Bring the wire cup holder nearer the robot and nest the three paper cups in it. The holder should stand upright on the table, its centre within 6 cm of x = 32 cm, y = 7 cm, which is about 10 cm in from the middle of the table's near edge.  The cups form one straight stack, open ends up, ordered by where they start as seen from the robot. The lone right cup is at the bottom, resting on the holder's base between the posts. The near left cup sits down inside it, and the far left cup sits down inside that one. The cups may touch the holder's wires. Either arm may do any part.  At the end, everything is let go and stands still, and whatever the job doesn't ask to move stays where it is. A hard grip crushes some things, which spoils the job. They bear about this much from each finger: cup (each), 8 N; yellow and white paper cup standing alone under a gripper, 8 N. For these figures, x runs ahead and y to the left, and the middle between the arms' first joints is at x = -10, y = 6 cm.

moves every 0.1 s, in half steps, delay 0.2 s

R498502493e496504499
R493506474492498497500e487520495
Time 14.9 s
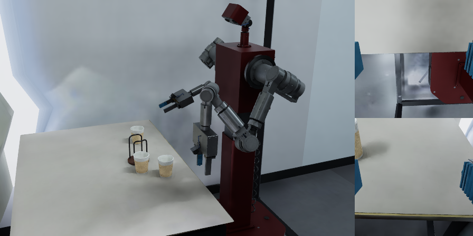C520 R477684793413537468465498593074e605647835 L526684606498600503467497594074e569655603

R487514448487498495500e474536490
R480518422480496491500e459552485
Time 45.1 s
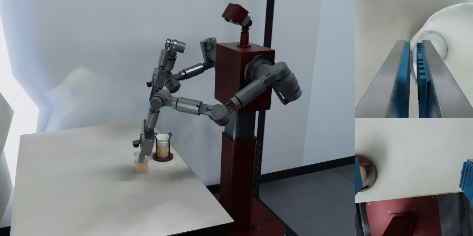C520 R467657738474595484480511597074e485635788 L459697652474594523491474596004e541631623

hold
L500482500
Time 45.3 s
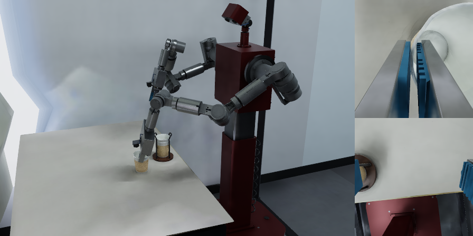C520 R467657738474595484480511597074e485635788 L459697652474594523491474596004e541631623

L500466500
L509446516498502499500
L519432528496504499500
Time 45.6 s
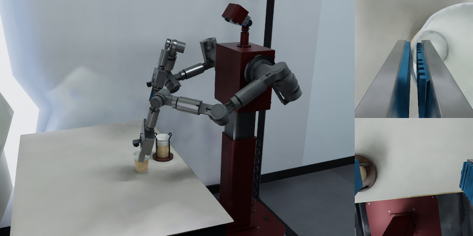C520 R467657738474595484480511597074e485635788 L459695651474594523491474596004e541630622

L525424541496506501500
L531422550497506501500
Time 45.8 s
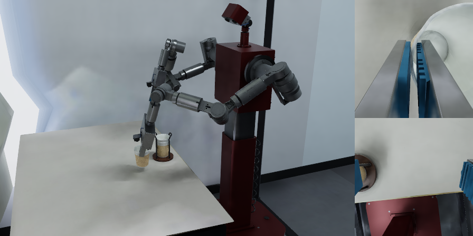C520 R467657738474595484480511597074e485635788 L460689653475594522492475597004e541628622

L532422552497506501500
L532420552496506501500
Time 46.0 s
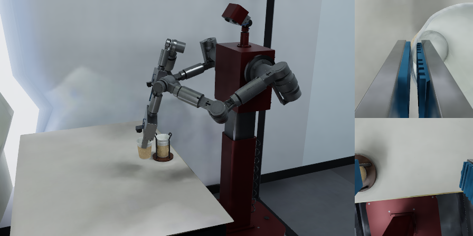C520 R467657738474595484480511597074e485635788 L463680658475594521494476597004e540627622

L530432545496506499500
L526440539496504499500
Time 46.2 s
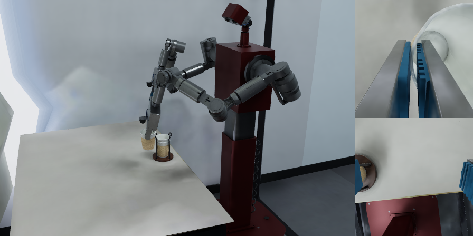C520 R467657738474595484480511597074e485635788 L467672664475595521496478597004e539624624

L513466522
L502492505
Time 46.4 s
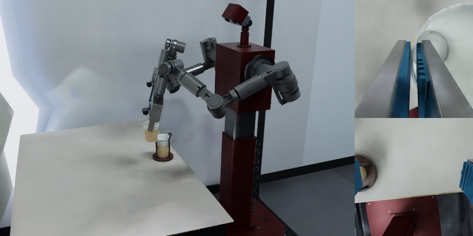C520 R467657738474595484480511597074e485635788 L470665669476595520497479598004e537621626

hold
hold
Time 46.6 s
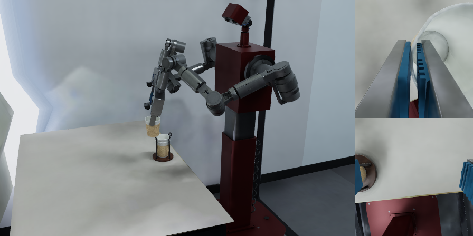C520 R467657738474595484480511597074e485635788 L471661671476595520499479598004e537619627

hold
L511502523499502502500e498506510
L540502572496506501500e496516533
L563502606494508500500e495518554
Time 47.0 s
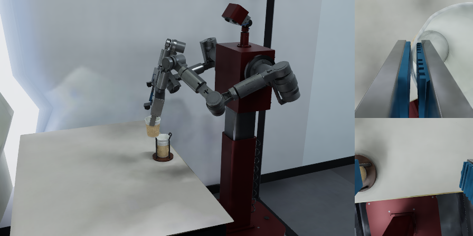C520 R467657738474595484480511597074e485635788 L471662672476595519498480598004e537620628

L554500586497506501500e497516544
L525500537e500508517
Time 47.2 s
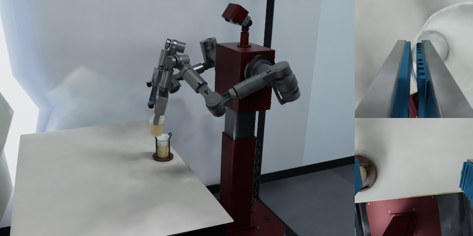C520 R467657738474595484480511597074e485635788 L476662680477596518500482598004e536621631

L504500506
hold
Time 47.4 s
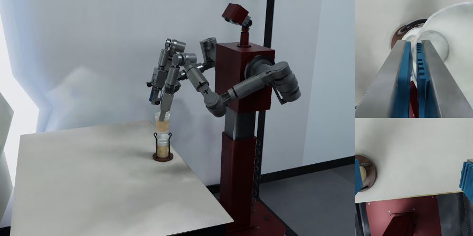C520 R467657738474595484480511597074e485635788 L481662688476595518503482598004e536623635

hold
hold
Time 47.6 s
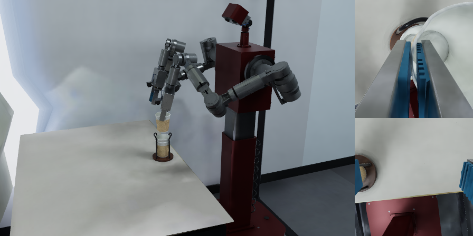C520 R467657738474595484480511597074e485635788 L481662689476595518503482598004e536623635

L500512500
L500524500
L500528500
L500528500
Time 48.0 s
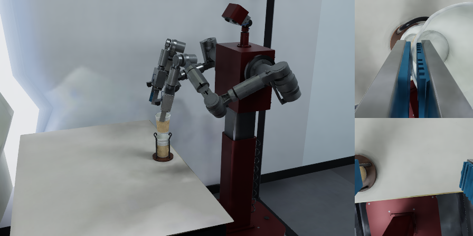C520 R467657738474595484480511597074e485635788 L481664688476595518502482598004e536624635

L500528500498502499500
L498528499
